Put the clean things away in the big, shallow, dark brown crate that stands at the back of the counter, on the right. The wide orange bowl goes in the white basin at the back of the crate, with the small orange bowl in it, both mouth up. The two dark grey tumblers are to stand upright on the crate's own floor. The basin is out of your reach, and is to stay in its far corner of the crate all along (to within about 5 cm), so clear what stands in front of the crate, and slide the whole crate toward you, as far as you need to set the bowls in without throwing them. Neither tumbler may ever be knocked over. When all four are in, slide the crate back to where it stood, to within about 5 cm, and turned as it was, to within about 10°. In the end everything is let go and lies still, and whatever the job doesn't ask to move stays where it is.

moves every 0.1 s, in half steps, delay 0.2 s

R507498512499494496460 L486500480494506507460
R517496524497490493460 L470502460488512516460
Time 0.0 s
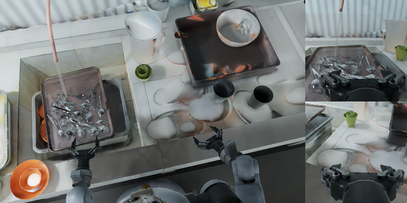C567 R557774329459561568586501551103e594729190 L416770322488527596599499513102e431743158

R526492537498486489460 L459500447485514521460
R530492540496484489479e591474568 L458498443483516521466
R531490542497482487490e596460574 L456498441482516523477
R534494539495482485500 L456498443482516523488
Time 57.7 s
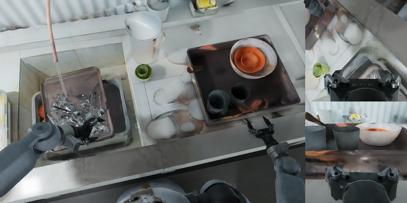C567 R636790353481534592598501520090e621718213 L442750323547582534462553425091e361656225

R500504498
R500504498
R500504498
R500504498
R500504498
R500504498
R500504498
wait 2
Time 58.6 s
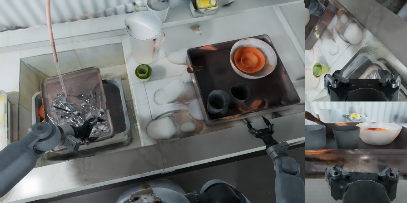C567 R636791353481534592598501520090e621718214 L442750323547582534462553425091e361656225

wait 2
R498506510
R495512519
R495514523
R497514524
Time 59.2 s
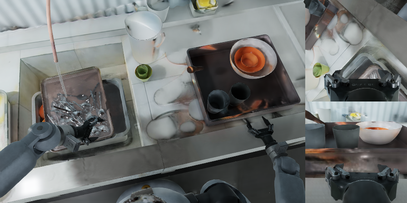C567 R636792353481534592598501520090e621718214 L442750323547582534462553425091e361656225

R497508522
R497500522
R495494519
R495492519
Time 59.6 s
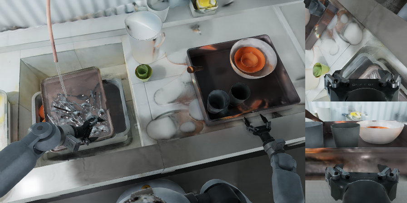C567 R635794358481534592598501520090e622721218 L442750323547582534462553425091e361656225

R495490523
R492486527
R494486527
R494484527
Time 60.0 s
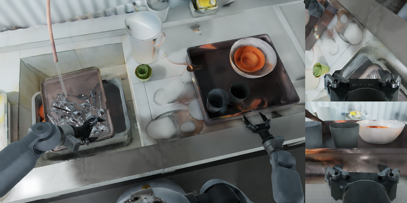C567 R635794361481535592598501520091e622721220 L442750323547582534462553425091e361656225

R491486531
R490488535
R489488540
R488488544
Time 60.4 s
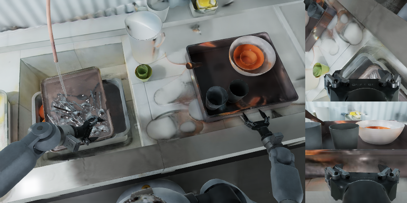C567 R634794365481535592598501520091e623722223 L442750323547582534462553425091e361656225

R486488550
R483490554
R483490554
R483492554
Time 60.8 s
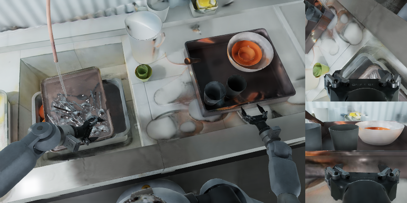C567 R632793373481535592598501520091e623724229 L442750323547582534462553425091e361656225

R485490554
R485490554
R485490554e493520537
R485490554e491520539
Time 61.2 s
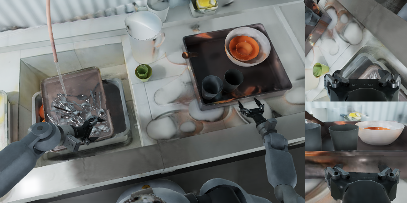C567 R629793383481535592598501520092e624726236 L442750323547582534462553425091e361656225

R500500500500500500500
R500500500
R503506495
R499496506
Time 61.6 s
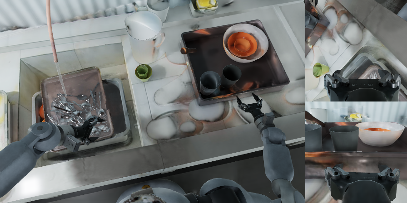C567 R628792388481535592598500520091e623729240 L442750323547582534462553425091e361656225

hold
hold
R500498508
R499496514
R496494518500502500500
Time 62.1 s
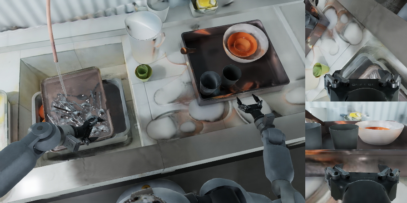C567 R628793388481535592598500520091e623729240 L442750323547582534462553425091e361656225

R496494518
R494490519
R493488521502502499500
R497488524
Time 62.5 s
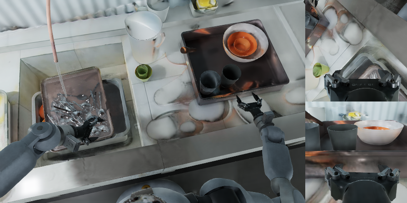C567 R628793390482536592598501519091e623729242 L442750323547582534462553425091e361656225

R492488525
R493488529
R495490532
R494490534
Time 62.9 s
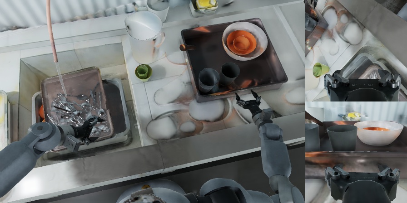C567 R627792393483536592598500518091e622730244 L442750323547582534462553425091e361656225

R492490535
R492490535502498500500
R492490535
R492492535
